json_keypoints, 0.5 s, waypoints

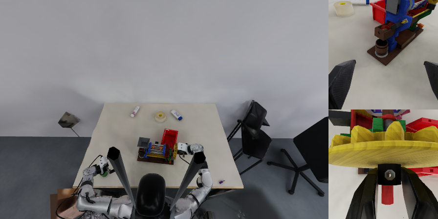R 355 -128 143, 15 69 -71, 99 -7 14, 22. L 253 273 167, 58 -75 -32, -79 -61 2, 81. Camera -49 -47 1061, 65 3 -76, 6 -100 1
{"right": {"points": [336.8, -210.6, 228.6, 334.1, -126.9, 140.2, 375.6, -129.8, 146.2]}, "left": {"points": [183.3, 363.7, 205.5, 212.8, 242.4, 168.2, 292.5, 304.6, 166.3]}}

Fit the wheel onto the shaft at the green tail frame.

{"right": {"points": [336.7, -208.5, 227.0, 344.0, -126.4, 139.3, 364.1, -127.7, 142.0]}, "left": {"points": [183.3, 363.6, 205.4, 212.3, 242.0, 168.1, 293.0, 304.8, 166.1]}}
